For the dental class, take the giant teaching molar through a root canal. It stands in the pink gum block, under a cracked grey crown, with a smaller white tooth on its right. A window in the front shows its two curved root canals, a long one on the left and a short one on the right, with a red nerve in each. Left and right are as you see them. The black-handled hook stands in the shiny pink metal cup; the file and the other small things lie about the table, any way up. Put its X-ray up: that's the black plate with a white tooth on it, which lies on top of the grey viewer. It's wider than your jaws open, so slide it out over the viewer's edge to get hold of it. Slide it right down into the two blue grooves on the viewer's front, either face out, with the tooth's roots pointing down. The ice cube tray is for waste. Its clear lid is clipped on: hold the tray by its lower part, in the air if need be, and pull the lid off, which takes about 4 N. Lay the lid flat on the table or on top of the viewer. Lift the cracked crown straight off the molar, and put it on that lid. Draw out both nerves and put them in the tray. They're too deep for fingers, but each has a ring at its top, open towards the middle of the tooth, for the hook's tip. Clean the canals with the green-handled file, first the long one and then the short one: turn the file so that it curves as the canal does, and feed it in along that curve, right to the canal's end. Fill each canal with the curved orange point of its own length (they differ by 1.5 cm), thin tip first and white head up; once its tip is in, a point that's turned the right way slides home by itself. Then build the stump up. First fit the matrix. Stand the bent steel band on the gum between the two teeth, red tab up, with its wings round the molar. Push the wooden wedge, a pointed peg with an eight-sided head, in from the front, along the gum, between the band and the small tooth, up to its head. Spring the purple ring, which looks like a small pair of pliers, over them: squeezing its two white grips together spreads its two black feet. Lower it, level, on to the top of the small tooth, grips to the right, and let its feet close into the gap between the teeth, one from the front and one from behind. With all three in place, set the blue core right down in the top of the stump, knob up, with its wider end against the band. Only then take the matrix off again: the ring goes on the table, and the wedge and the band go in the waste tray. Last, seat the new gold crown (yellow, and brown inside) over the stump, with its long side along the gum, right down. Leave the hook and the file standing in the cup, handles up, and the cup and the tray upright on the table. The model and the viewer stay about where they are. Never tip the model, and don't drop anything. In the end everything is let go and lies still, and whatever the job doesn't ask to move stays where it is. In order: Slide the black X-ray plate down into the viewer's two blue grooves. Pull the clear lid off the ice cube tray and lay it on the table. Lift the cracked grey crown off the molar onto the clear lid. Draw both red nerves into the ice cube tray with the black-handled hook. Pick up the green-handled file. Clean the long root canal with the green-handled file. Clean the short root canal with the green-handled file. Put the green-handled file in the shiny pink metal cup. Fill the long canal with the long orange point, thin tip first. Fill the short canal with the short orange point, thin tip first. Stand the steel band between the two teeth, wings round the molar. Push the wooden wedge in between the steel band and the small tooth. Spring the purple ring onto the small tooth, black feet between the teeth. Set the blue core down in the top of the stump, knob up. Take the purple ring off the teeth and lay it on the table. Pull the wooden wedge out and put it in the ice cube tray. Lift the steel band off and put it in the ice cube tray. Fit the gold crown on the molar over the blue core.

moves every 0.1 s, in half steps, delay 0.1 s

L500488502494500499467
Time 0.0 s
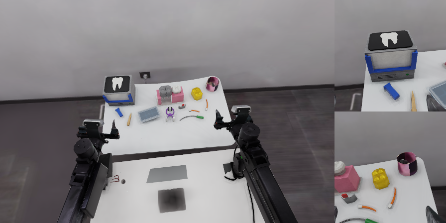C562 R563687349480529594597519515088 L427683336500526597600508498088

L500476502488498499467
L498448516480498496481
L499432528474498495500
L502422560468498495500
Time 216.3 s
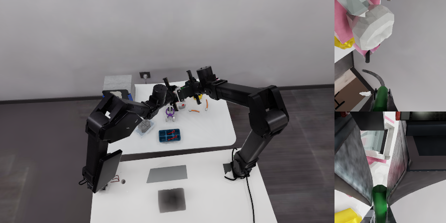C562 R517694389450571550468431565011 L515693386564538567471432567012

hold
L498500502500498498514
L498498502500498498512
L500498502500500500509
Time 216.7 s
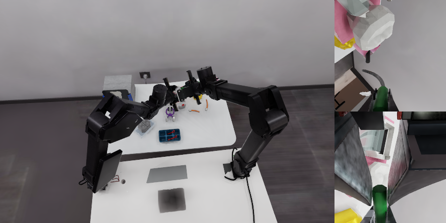C562 R518694389450570550469431565011 L514693386564538567471432567022

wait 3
L500498500
L498496500
L491492491
L485488484502500498500
R500500502 L471478469
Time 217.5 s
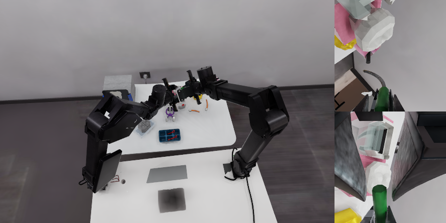C562 R518694389450570551469431565011 L513693384564539567471432567022

R500500502498500502490 L460472458502502500500
R499496510497504508490 L462470458508506505500
R498494518497508512490 L466478460511510511500
R500490536496514524490 L467486469522518524500
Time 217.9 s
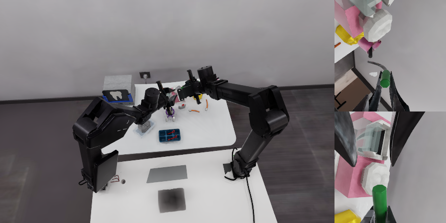C562 R517693390448569551472430566011 L505689377564539566474430566022

R501488548495518534490 L470486479533524535500
R513484568489524547490 L461490486544532547500
R520480580486528557490 L453492489549536553500
R537476592481530568490 L446494493554538558500
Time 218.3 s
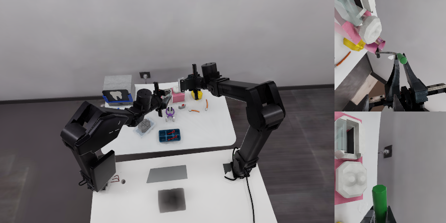C562 R520692402439557555501431572011 L498686374565540565504413550022

R548474597480530574490 L444494494556540558500
R569474591478524580490 L442496494556542558500
R586474585476520582490 L442496494557542556500
R606476567474512580490 L445496490559542556500
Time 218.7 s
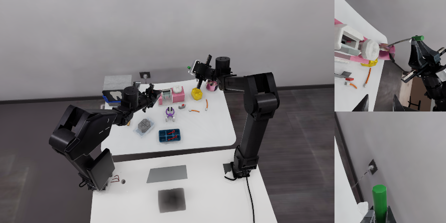C562 R533689419428533562545454577011 L486685373566541563543411514022

R619478552474506576490 L447496489561542554500
R624486529475498566490 L449494485561542554500
R625494513474494558490 L452494481561540552500
R600508500475492546490 L454494477563540553500
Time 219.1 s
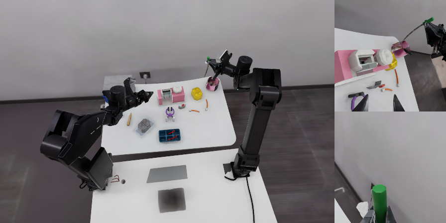C562 R557688427421510561560490579011 L475685371567541563568433471022

R579522494476492538490 L456494475563540553500
R539532492481494526490 L458492474561538550500
R519534494486498517490 L461494472559538548500
R502518500493500507490 L468496475552532541500
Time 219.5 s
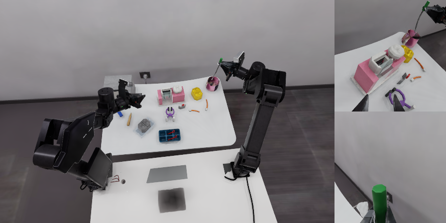C562 R566693425418502558557511581011 L466684367568539563573473437022

R502506504 L476496477545528535500
R504500504 L485496484532520523500
R502502502 L493498491521512514500
R502504502 L499500494509506507500
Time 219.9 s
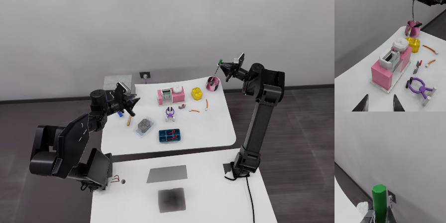C562 R566694425418502557557512581011 L462683365569537563568499426022

R502504502 L500498496506504503500
R502504502 L502498496
R502502502 L502500496
L502498496
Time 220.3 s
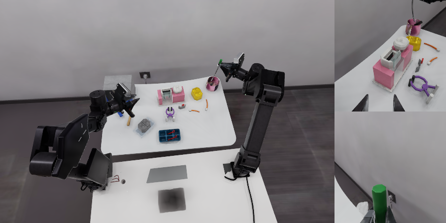C562 R566694425418502557557512581011 L462683365569537563567501426022

L502498496
L502498498
hold
hold
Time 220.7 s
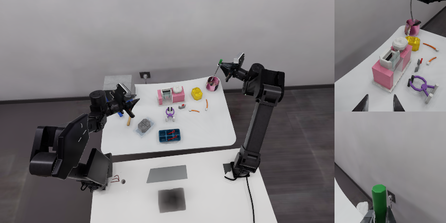C562 R567694425418502558557512581011 L462683365569536562566501425022

hold
R500512500
R498524498502498500490
R498540498
R496546498
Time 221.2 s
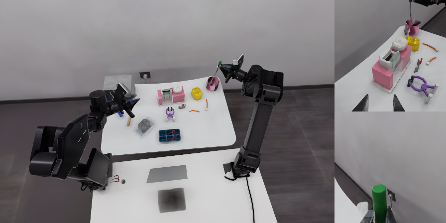C562 R567699425418501558558512581011 L462683364569536562566502425022

R494550495
R495548493
R496536496
R496526496
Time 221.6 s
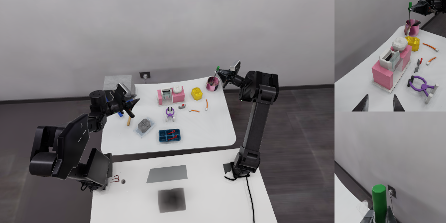C562 R566708424418501557557513581011 L462683364569536562566502425022

R496516498500500500490
R498512498
R500506500
hold
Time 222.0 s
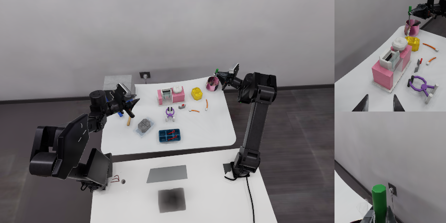C562 R565711423418502557557513581011 L462683364569536562566502425022

hold
hold
R500500500500500500514
R500500500500500500512
R500500500500500500509
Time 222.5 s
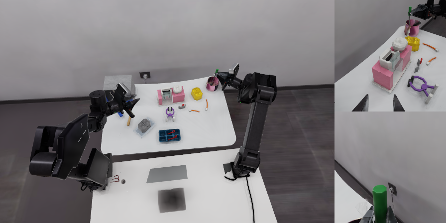C562 R565711424418501557557513581022 L462683365569536562566502425022

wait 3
R502500498
R502498496
R511498489
R520496484502498500500
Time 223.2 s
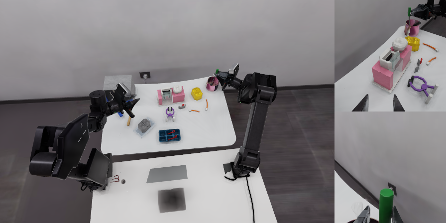C562 R565712423418502558557513581022 L462683365569536562566502425022

R539490474500500498500
R554488467500502498500
R544488464487514493508
R524490462475524487508
